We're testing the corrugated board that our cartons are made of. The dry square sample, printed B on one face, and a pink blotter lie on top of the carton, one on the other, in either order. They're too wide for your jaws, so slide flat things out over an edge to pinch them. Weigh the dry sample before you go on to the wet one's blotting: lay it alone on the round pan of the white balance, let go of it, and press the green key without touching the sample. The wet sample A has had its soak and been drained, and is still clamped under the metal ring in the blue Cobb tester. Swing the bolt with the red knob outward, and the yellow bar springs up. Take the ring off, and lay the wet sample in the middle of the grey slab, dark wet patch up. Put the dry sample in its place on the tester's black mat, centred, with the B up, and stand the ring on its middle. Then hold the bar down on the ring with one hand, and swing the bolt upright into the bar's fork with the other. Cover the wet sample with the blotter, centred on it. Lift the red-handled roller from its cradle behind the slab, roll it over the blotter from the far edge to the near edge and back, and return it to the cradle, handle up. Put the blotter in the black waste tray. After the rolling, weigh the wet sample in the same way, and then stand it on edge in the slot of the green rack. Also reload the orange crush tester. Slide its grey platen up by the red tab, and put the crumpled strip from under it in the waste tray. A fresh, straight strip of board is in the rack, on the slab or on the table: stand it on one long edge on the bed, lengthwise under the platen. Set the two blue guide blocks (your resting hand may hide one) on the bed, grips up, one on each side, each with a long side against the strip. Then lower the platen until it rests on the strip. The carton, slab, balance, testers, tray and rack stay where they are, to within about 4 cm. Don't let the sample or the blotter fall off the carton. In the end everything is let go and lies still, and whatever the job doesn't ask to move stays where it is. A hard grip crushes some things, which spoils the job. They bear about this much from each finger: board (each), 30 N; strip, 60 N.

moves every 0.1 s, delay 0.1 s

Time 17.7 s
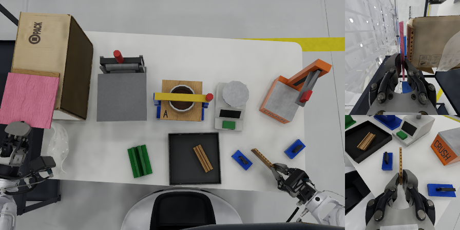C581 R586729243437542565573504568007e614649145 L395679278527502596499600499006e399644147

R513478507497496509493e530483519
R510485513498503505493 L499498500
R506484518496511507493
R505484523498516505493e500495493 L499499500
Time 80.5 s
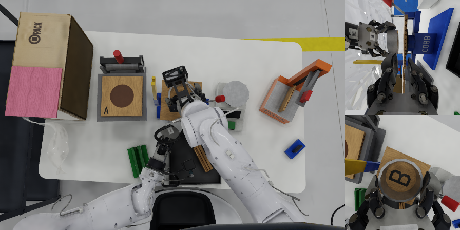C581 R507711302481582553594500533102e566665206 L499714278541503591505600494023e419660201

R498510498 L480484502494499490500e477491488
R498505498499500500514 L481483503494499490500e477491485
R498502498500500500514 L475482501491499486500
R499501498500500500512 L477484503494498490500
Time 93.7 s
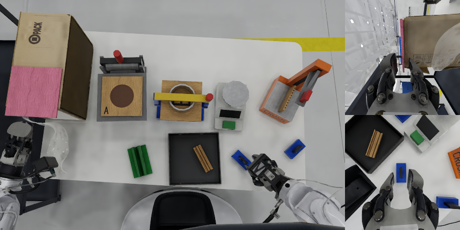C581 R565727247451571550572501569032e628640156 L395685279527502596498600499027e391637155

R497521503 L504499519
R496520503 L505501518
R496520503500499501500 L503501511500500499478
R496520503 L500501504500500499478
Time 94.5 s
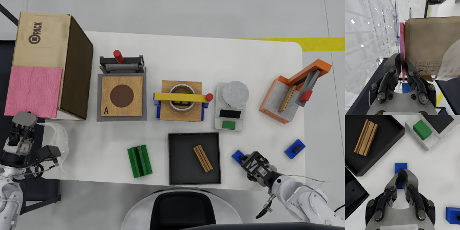C581 R564738249450571550571501570008e623647158 L397684286528501596499600500006e392640159

R499501499500499500492
R499501499500499500492
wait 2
L499489496
L498479493
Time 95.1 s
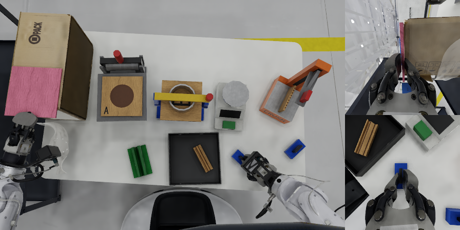C581 R564738249450571550571501571008e623647159 L396684285528501596500600499006e391639159

L498481496
R500493499 L500491499
R500486499
R501483501
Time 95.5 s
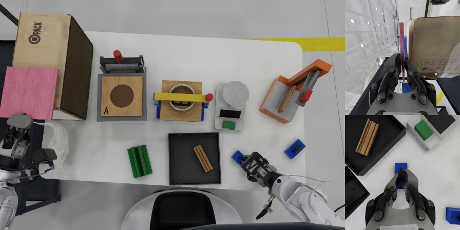C581 R563737248449571549571501571008e623647158 L396680284528501596500600499006e389635157

R501487503 L500498501
R501490502
R501490502
R501490502
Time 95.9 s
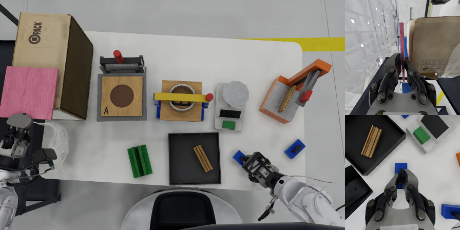C581 R563733248449571549570501571008e625644158 L396679284528501596500600499006e389635157

R501490502
R501490502
R501490502
R500493502
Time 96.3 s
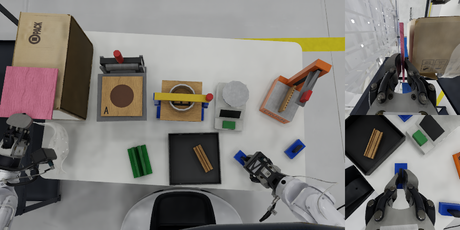C581 R563730248449571549570501571008e626643157 L396679284528501596499600499006e389635157

R500496502
R501497501
R501497501
R501498502
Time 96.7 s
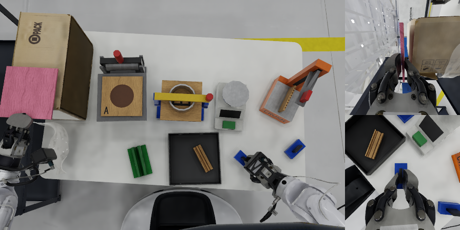C581 R563729248449571549570501571008e626642157 L396679284528501596499600499006e389635157

R500499502
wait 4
L515498500499499501500
L530496501
L530495500
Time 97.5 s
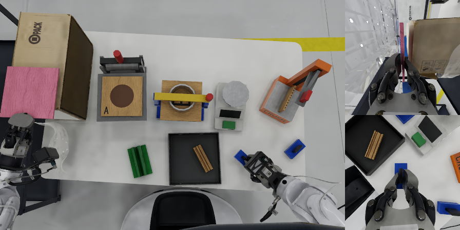C581 R564729248449571549571501571008e627642157 L399679284526502596498600498006e389635156

L528496500499500499500
L532498500
L539495500
L539497501499500499500
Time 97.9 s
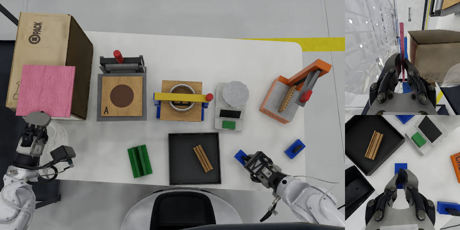C581 R564729248449571549571501571008e627642157 L411677285526503597498600497006e390635155

L539497502
L539497501499500499500
L538501501498500499500
L538504501
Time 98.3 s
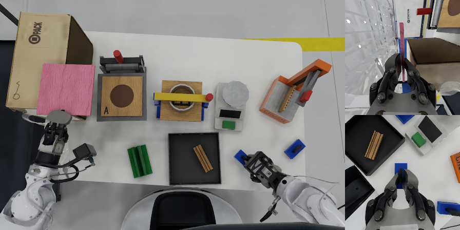C581 R564729249449571549571501571008e627642157 L424677286525505597498600495006e392638155

L537506501499499499500
L535513501498499499500
L534517501
L530520501498499499500
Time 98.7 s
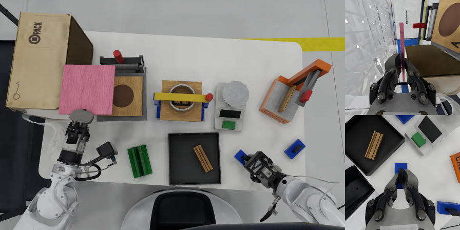C581 R564729249449571549571501571008e627642157 L440680286524507597498600493006e398647156

L525527500
L521531500498499499500
L518534500
L517533501498499499500
